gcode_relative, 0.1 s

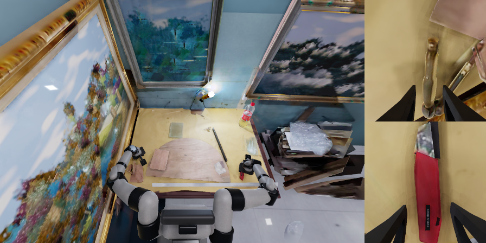R 375 -487 34, 18 -5 -98, -30 -96 0, 50. L 499 375 41, 17 20 -97, -58 81 6, 30. Camera -57 30 1223, 62 -2 -79, -1 -100 2

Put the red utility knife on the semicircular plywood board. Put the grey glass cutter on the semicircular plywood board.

T1 G91 G1 X-0.7 Y0.3 Z-1.8 A0.0 B0.0 C0.0 S50.3
T2 G91 G1 X0.4 Y0.4 Z-1.7 A0.0 B0.0 C0.0 S29.9
